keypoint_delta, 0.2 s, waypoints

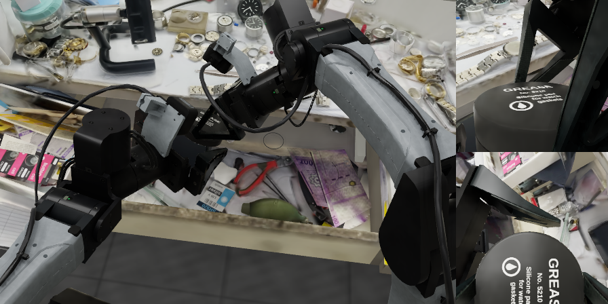R -24 547 433, -80 60 -5, 31 49 82, 70. L -44 570 423, 65 32 69, 73 -1 -68, 97. Camera 779, 1 82 57, 100 -1 0

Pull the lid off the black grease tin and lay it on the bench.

R500500500503506508497495491 L500499500505496498499493504
